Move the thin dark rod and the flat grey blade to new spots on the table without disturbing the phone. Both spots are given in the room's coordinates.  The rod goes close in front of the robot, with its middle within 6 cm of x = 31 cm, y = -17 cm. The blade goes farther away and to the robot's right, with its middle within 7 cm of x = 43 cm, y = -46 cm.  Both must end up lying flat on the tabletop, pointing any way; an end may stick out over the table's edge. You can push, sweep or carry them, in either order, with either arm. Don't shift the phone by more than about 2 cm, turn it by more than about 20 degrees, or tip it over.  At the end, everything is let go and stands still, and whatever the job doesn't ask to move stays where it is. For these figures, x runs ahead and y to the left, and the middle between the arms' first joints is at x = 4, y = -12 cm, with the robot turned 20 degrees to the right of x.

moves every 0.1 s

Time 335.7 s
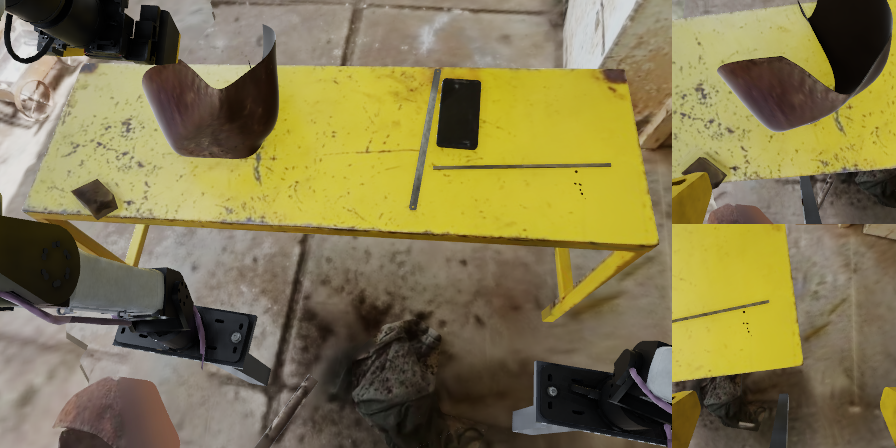C564 R601605328507591542598502480095 L427604361508590543598500482094

R494508504499504500493
R489516509497509501493
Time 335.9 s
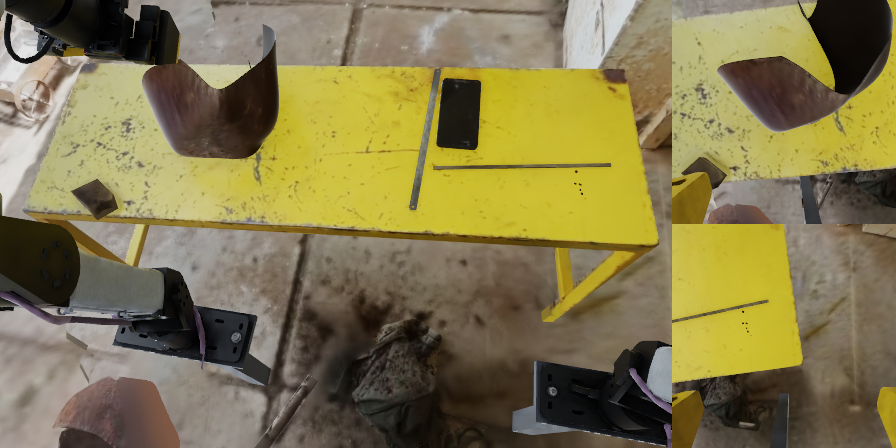C564 R601606329507591540598502478090 L427604361508590543598500482094

R482525514496515501489
R480527518496520501492
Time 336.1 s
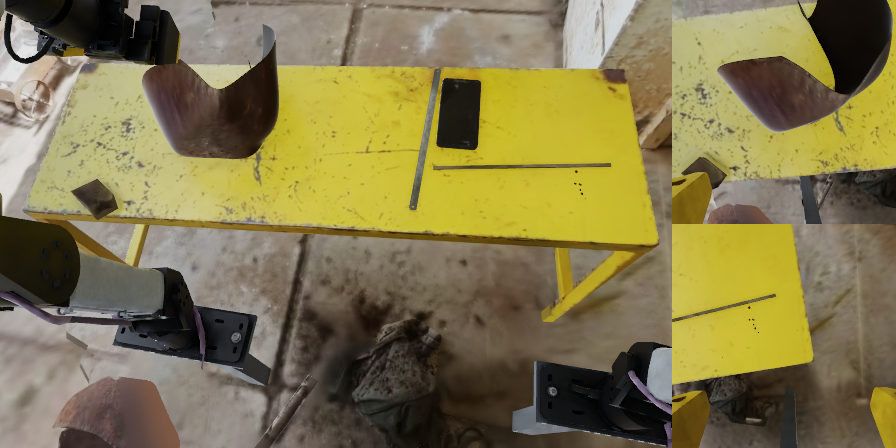C564 R596610330507593537597502475083 L427604361508590543598500482094

R487522516497519500500
R490524517497522501493
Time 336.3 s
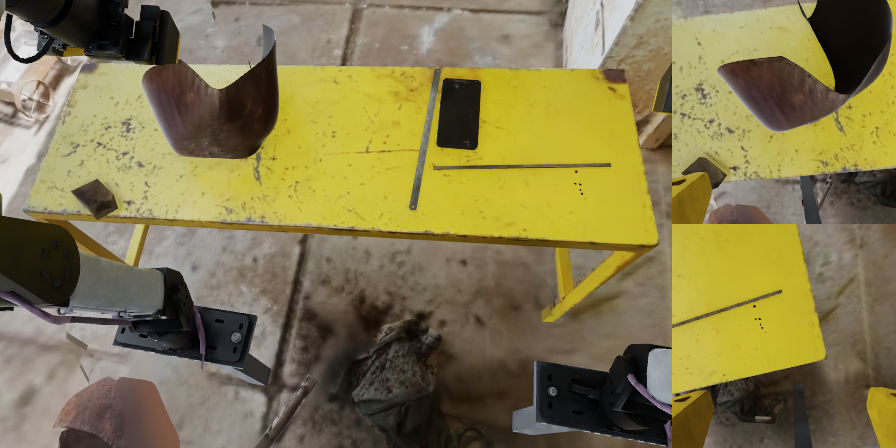C564 R593615333510594533594502467079 L427604361508590543598500482094

R489526518497524501493
R489522515498520500500
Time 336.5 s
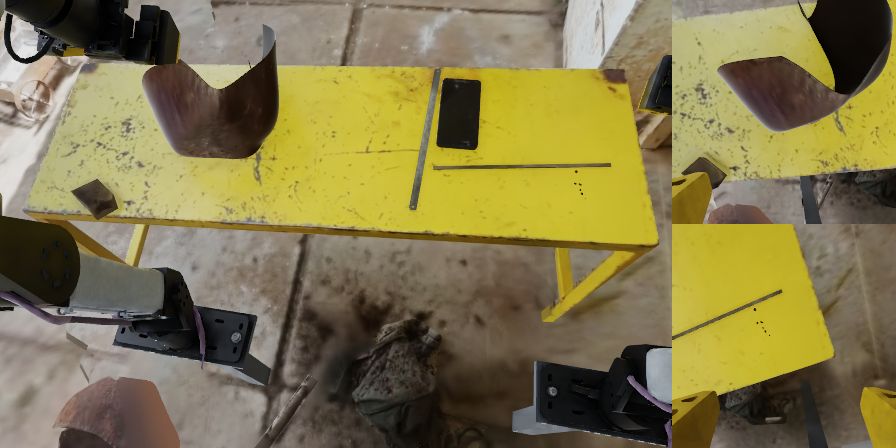C564 R590619335512595529591501459074 L427604361508590543598500482094

R487525516497522501492
R487526516497524501492
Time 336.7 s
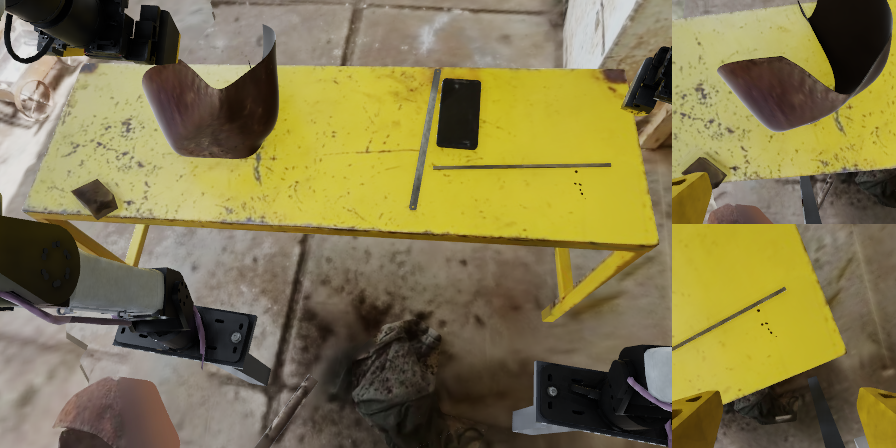C564 R587623338514595526587501451068 L427604361508590543598500482094

R490522513498520501500
R488526513497521501493
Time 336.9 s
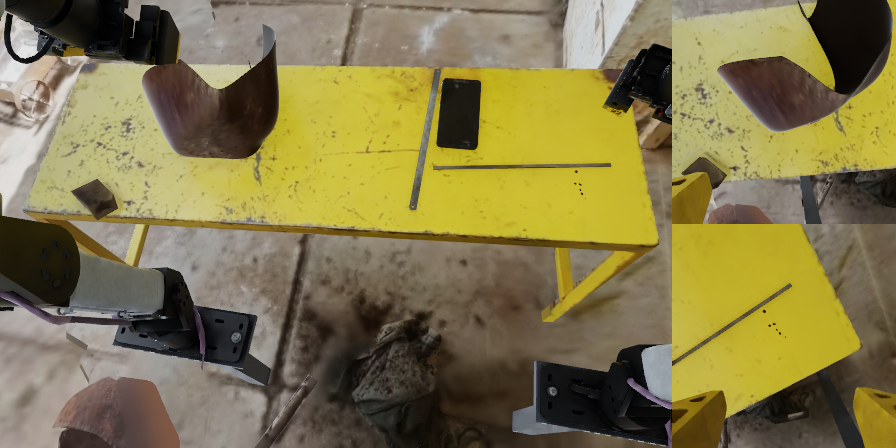C564 R585627340514596523582501443065 L427604361508590543598500482094

R487527514497523502493
R489521512498519501500
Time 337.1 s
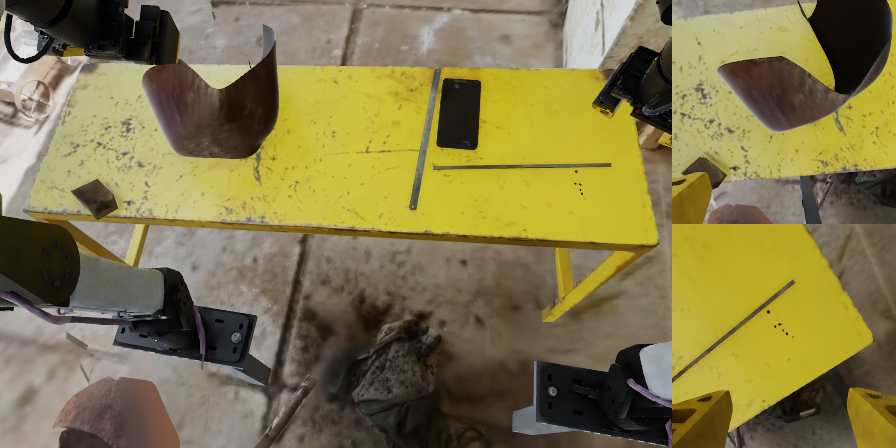C564 R582631342515597519577501436060 L427604361508590543598500482094

R488524512497520502492
R487525512497523502492
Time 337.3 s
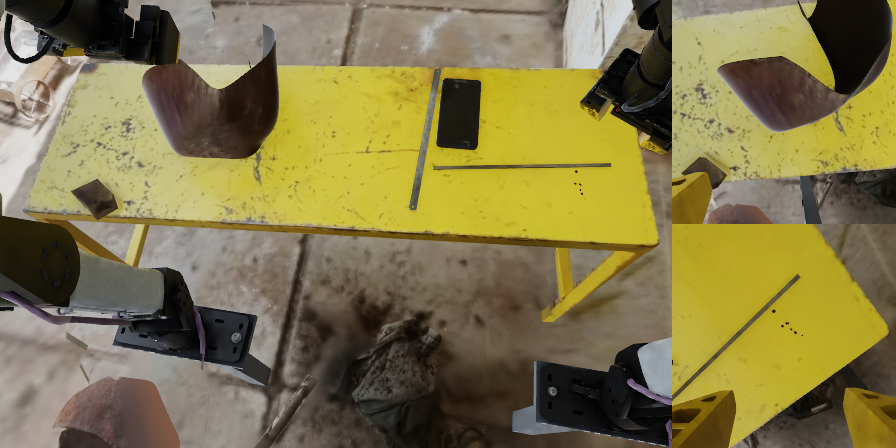C564 R580635344515597516571501429054 L427604361508590543598500482094

R483531514496525503489
R481534516496526503493
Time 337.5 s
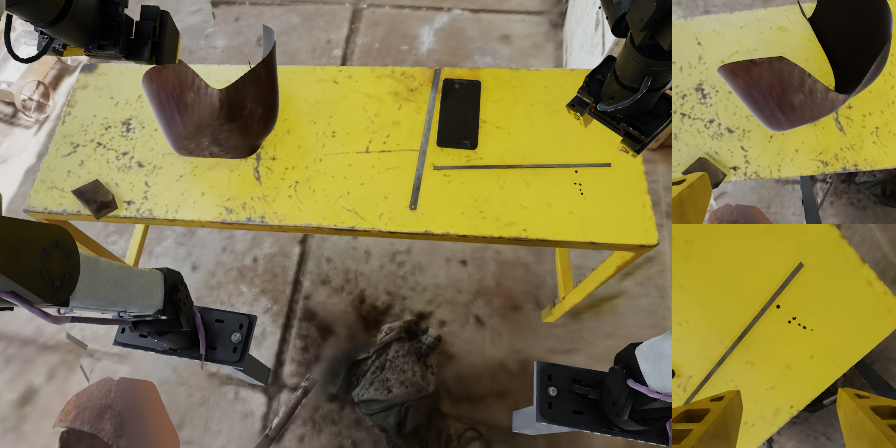C564 R577641346515598511563499422048 L427604361508590543598500482094

R481531517497527504489
R481528517498528505493
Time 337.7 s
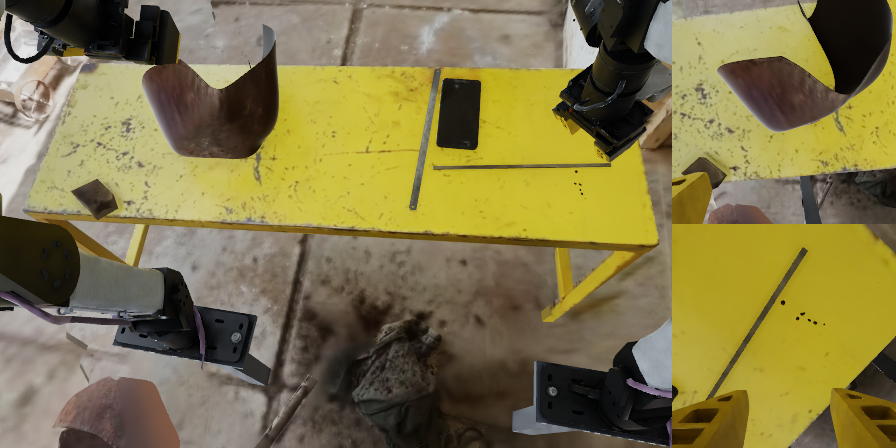C564 R575646347515599507555497417042 L427604361508590543598500482094

R480526517499528506493
R479527516499528507500
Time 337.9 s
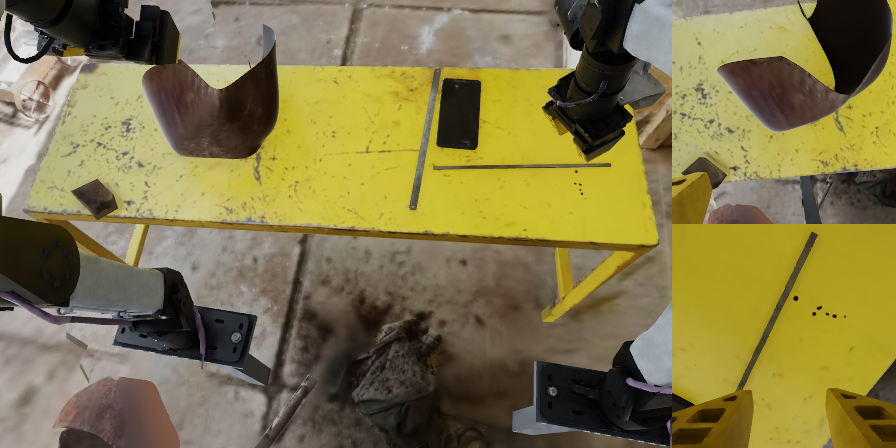C564 R572652351513599504541498409037 L427604361508590543598500482094

R479527514499527507500
R481525513499525507500
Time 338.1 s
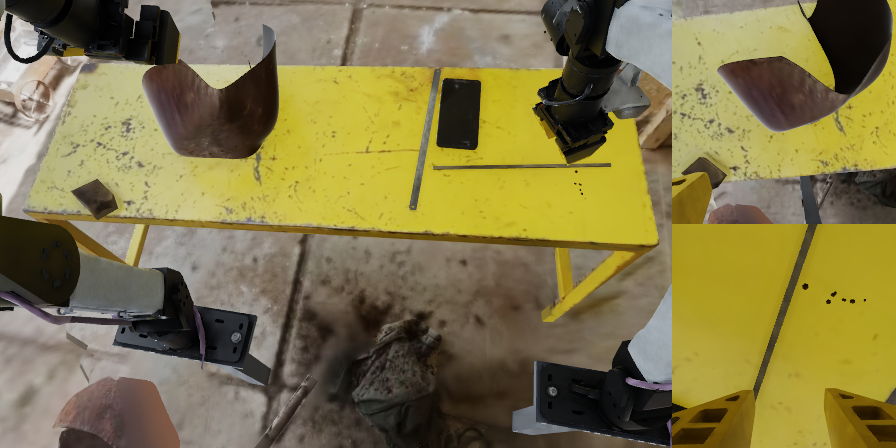C564 R569657353510600502529499404036 L427604361508590543598500482094

R485517510499519506500
R487514509500517505500
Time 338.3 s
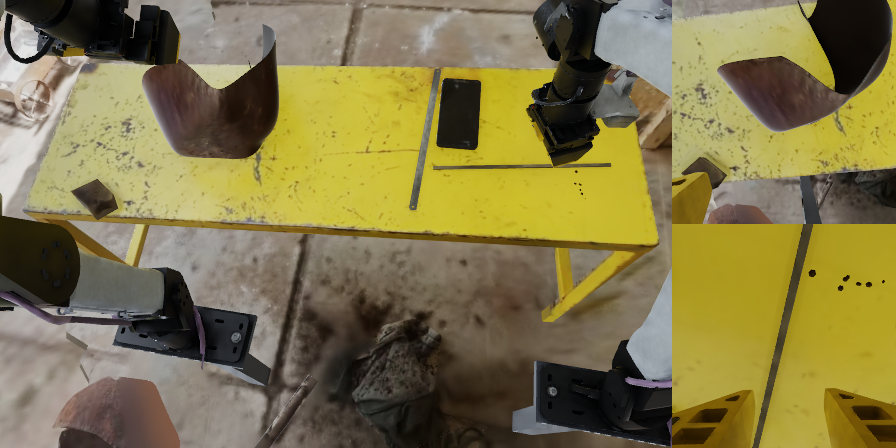C564 R567660354507600500520499402036 L427604361508590543598500482094

R488512508500515505500
R489512506499514504500
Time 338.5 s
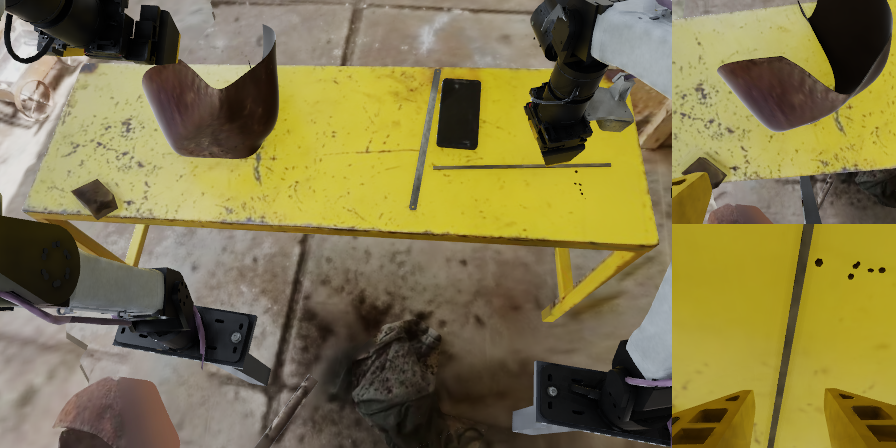C564 R566662355505600501513500401036 L427604361508590543598500482094

R490513505498512503500
R492510503498509502500
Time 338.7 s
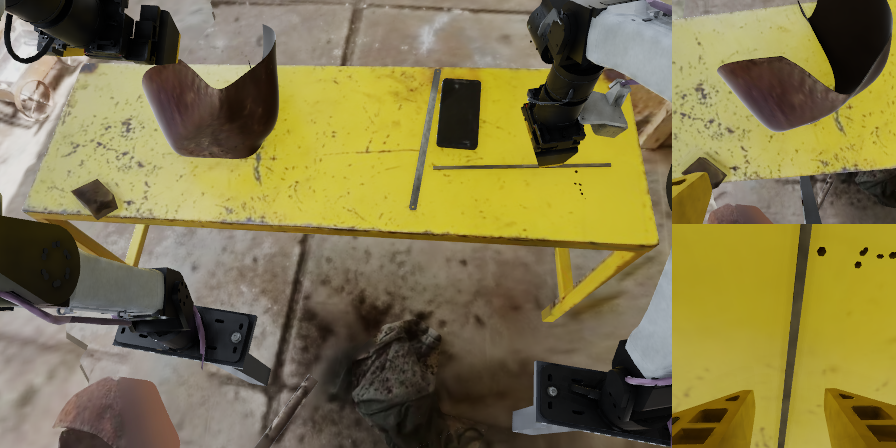C564 R565664356503600500507500400036 L427604361508590543598500482094

R493507503498508502500
R493506502499507502500
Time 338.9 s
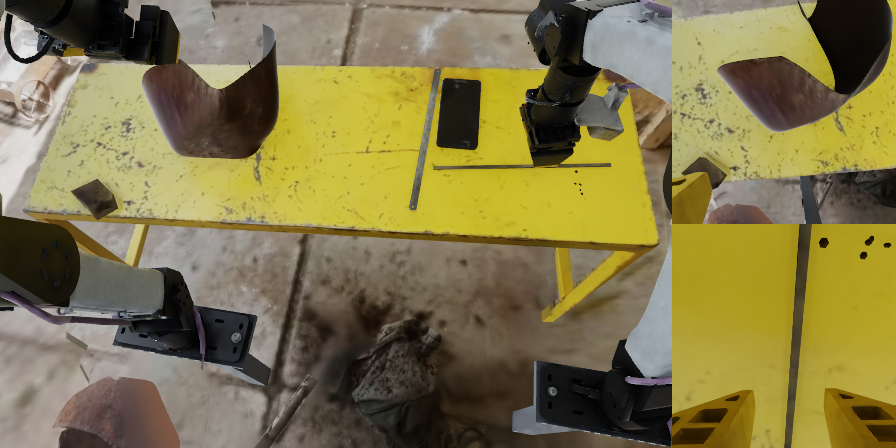C564 R564665357502600501503500400036 L427604361508590543598500482094

R493507502498507502500
R494509502498507502500
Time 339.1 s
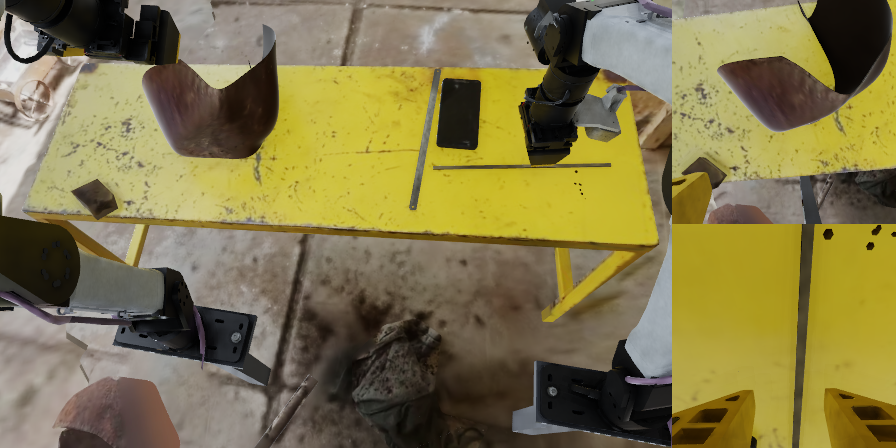C564 R563666357501600501500501400036 L427604361508590543598500482094

R494509500497506502500
R496507499497504501500
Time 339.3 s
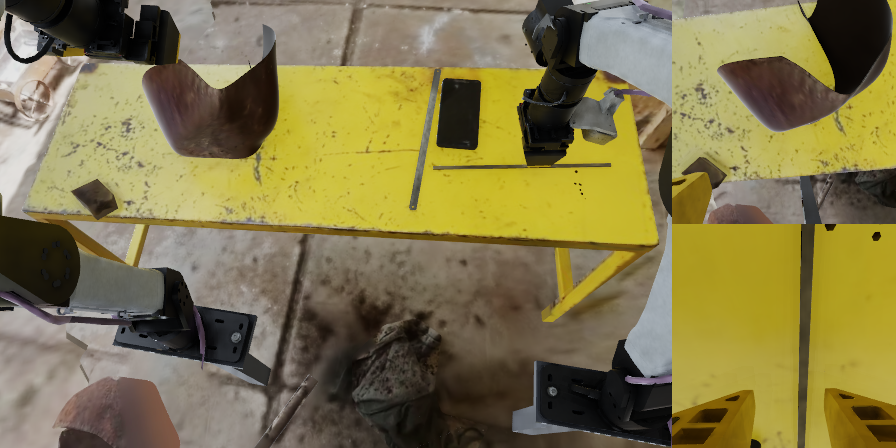C564 R563667358500600501497501400036 L427604361508590543598500482094

R497504498498503500500
R498503497497502500500
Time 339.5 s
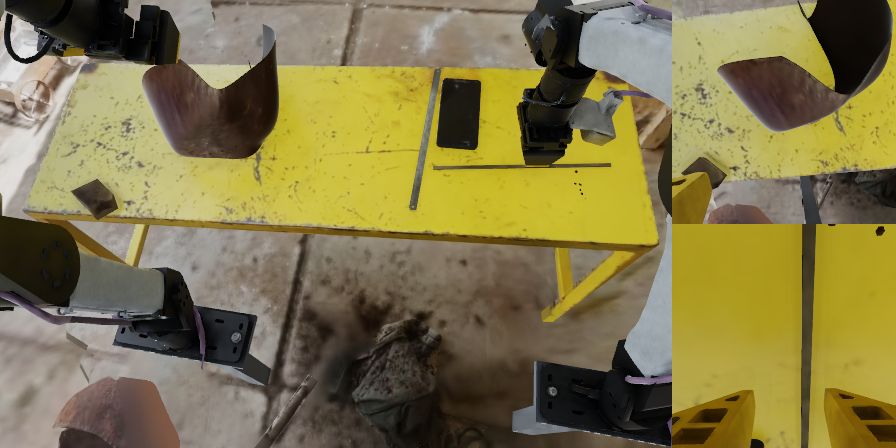C564 R563667358499600502496502400036 L427604361508590543598500482094

R498503496497501499500
R498503495497500499500
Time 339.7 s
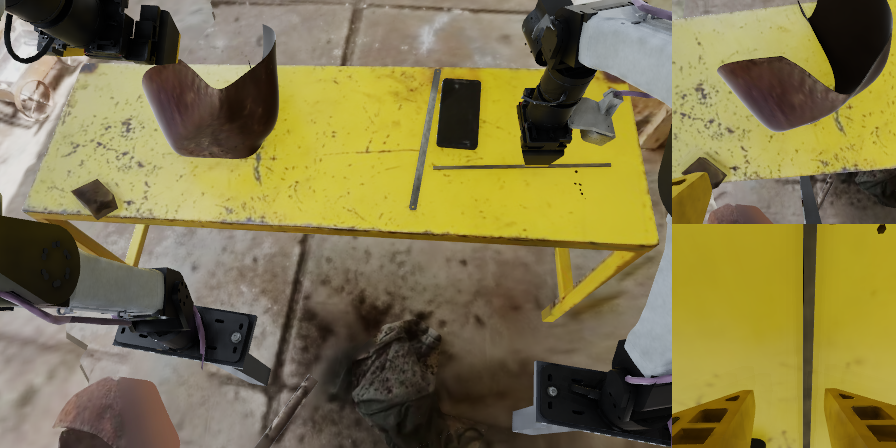C564 R563667358499600502495502400036 L427604361508590543598500482094

R499502495497500499500
R499502496497500499500
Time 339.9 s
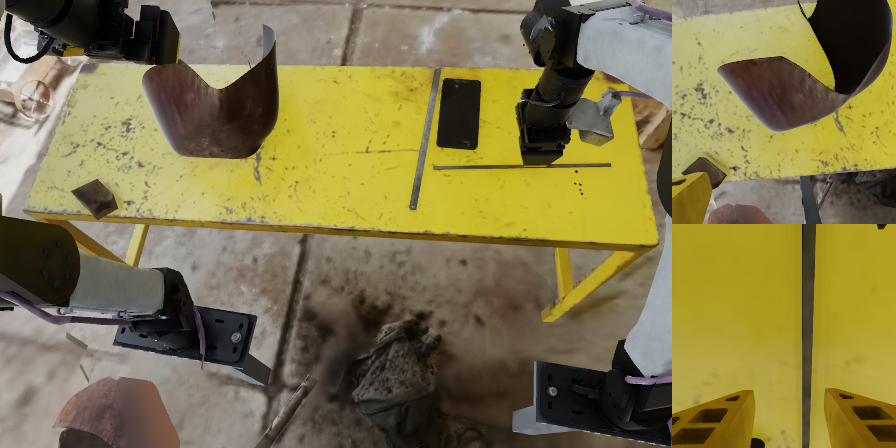C564 R562667358499600501495501400036 L427604361508590543598500482094

R500502496497500499500
R500500497
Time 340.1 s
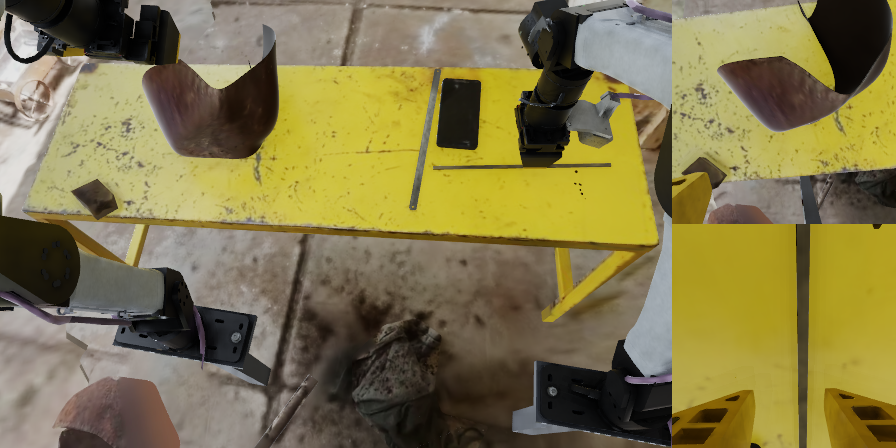C564 R562668358499600499495499400036 L427604361508590543598500482094

R500498498
R501498499
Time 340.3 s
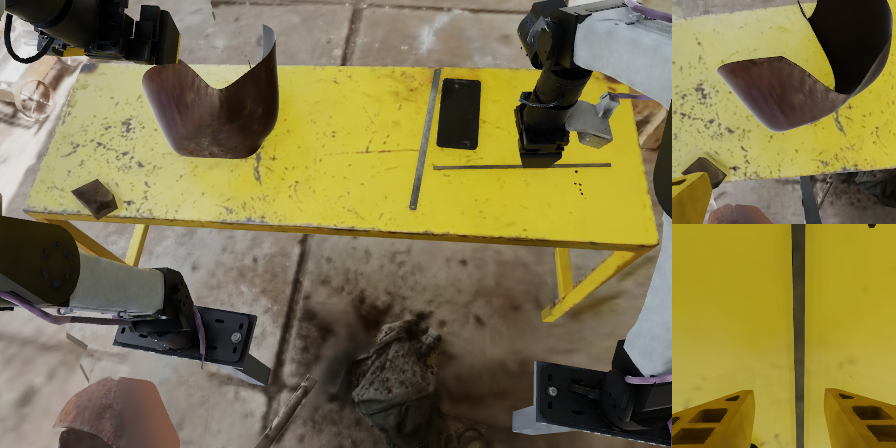C564 R562668357499600499495499400036 L427604361508590543598500482094

hold
hold
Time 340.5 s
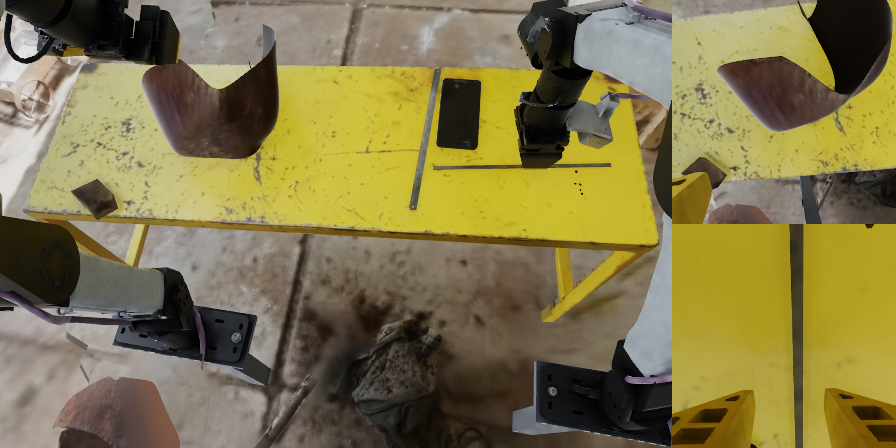C564 R562668357500600498495498400036 L427604361508590543598500482094

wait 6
R500507498
R500513496
R500517494500499500500
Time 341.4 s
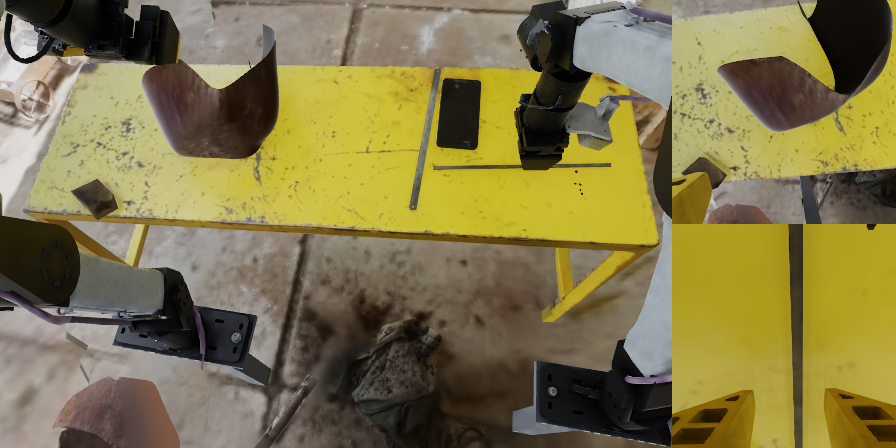C564 R562670356500600498495498400036 L427604361508590543598500482094

R500518494
R499516498
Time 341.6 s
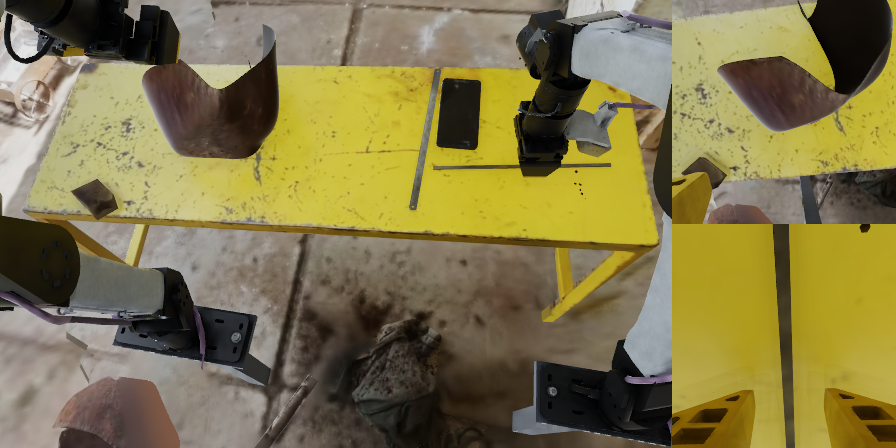C564 R562671355500600497495497400036 L427604361508590543598500482094

R499513500
R499513500
